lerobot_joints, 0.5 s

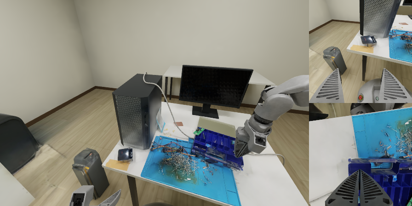R joints 66 -71 -162 -103 -22 33 46, 302 -394 106, 12 0 -99, 43 90 5, 1. L joints 143 0 1 -158 1 35 1, 147 233 67, 76 2 -65, 2 -100 -1, 119. Base. Camera -115 24 641, 87 0 -50, 0 -100 0
{"right_j1.pos": 65.7, "right_j2.pos": -71.0, "right_j3.pos": -162.0, "right_j4.pos": -103.1, "right_j5.pos": -22.4, "right_j6.pos": 32.6, "right_j7.pos": 45.8, "right_grip.pos": 1, "left_j1.pos": 142.9, "left_j2.pos": -0.4, "left_j3.pos": 1.0, "left_j4.pos": -157.7, "left_j5.pos": 1.0, "left_j6.pos": 35.1, "left_j7.pos": 1.2, "left_grip.pos": 99, "forward.pos": 0.0, "left.pos": 0.0, "turn_left.pos": 0.0}

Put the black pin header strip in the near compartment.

{"right_j1.pos": 62.7, "right_j2.pos": -72.5, "right_j3.pos": -158.5, "right_j4.pos": -101.5, "right_j5.pos": -23.5, "right_j6.pos": 34.1, "right_j7.pos": 46.5, "right_grip.pos": 0, "left_j1.pos": 142.9, "left_j2.pos": -0.4, "left_j3.pos": 1.0, "left_j4.pos": -157.7, "left_j5.pos": 1.0, "left_j6.pos": 35.1, "left_j7.pos": 1.2, "left_grip.pos": 99, "forward.pos": 0.0, "left.pos": 0.0, "turn_left.pos": 0.0}
